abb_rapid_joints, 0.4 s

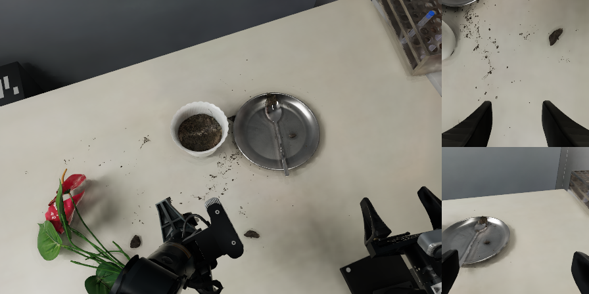R joints -2 0 0 1 21 4, 177 -323 176, 96 -15 -25, -17 -98 -7, 100. L joints -41 92 -63 -1 40 37, 250 8 143, 30 -31 -90, -95 -12 -27, 43. Camera 155 4 749, 36 -14 -92, -37 -93 0
T_ROB_R: MoveAbsJ [-1.6,0.4,-0.1,0.9,20.8,4.4], vmax, fine, tool0;
T_ROB_R: g_MoveTo 99.8;
T_ROB_L: MoveAbsJ [-41.3,91.7,-62.8,-1.3,39.9,37.3], vmax, fine, tool0;
T_ROB_L: g_MoveTo 43.3;

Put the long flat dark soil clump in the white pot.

T_ROB_L: MoveAbsJ [-45.3,105.5,-76.3,-3.5,48.2,44.9], vmax, fine, tool0;
T_ROB_L: g_MoveTo 43.2;
